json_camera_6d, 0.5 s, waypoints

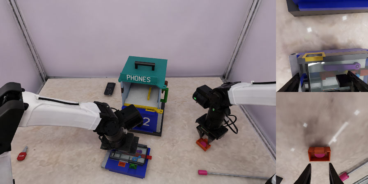R 278 191 723, 0 76 64, 58 53 -62, 32. L -59 221 696, 12 59 80, 97 10 -22, 88. Camera 664, 0 -76 -65
{"right": {"position": [0.278, 0.191, 0.723], "rotation": [0.817, -0.368, 0.443, 0.576, 0.529, -0.623], "gripper": 0.032}, "left": {"position": [-0.059, 0.221, 0.696], "rotation": [0.214, -0.803, 0.556, 0.969, 0.102, -0.225], "gripper": 0.088}}

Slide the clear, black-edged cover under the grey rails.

{"right": {"position": [0.277, 0.191, 0.724], "rotation": [0.817, -0.368, 0.443, 0.576, 0.529, -0.623], "gripper": 0.033}, "left": {"position": [-0.061, 0.221, 0.696], "rotation": [0.214, -0.806, 0.552, 0.970, 0.109, -0.217], "gripper": 0.076}}
